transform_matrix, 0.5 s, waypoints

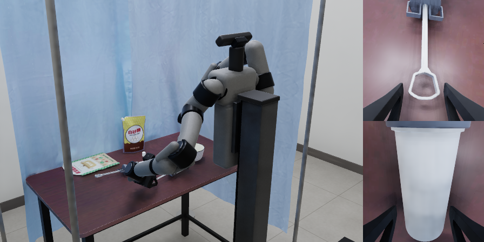R 285 32 29, 0 0 -100, 97 25 0, 61. L 231 262 33, 19 -74 -65, -97 -26 0, 48. Camera -1088 1148 907, 73 -59 -34, -63 -78 0
right matrix: -0.251 0.968 0.003 0.285 0.968 0.251 -0.003 0.032 -0.003 0.002 -1.000 0.029; gripper: 0.061
left matrix: 0.169 -0.967 0.193 0.231 -0.626 -0.256 -0.737 0.262 0.762 0.004 -0.648 0.033; gripper: 0.048

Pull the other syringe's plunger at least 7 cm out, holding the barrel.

right matrix: -0.240 0.971 0.008 0.285 0.971 0.240 -0.006 0.031 -0.007 0.006 -1.000 0.057; gripper: 0.065
left matrix: 0.155 -0.969 0.193 0.230 -0.623 -0.248 -0.742 0.271 0.767 -0.006 -0.642 0.049; gripper: 0.051
